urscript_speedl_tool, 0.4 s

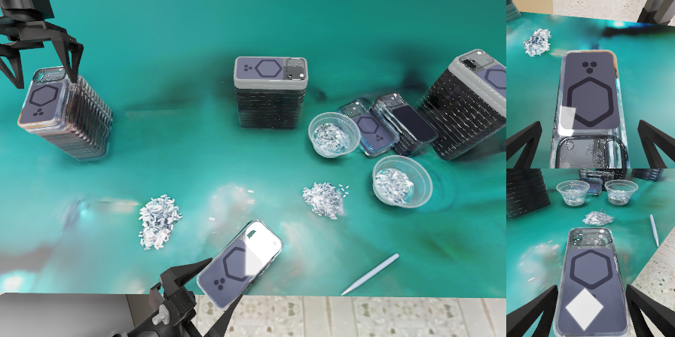R -56 425 11, 65 44 62, 69 0 -72, 70. L -409 348 368, 10 69 -71, -99 0 -14, 99. Camera 512, -1 90 44, 100 1 0

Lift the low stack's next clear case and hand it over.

speedl(in_tool([0.097, -0.028, -0.057, 0.22, 0.01, -0.12]), a=5) # right
rq_move(91) # right
speedl(in_tool([0.025, -0.002, -0.022, 0.00, 0.00, 0.00]), a=5) # left
rq_move(0) # left
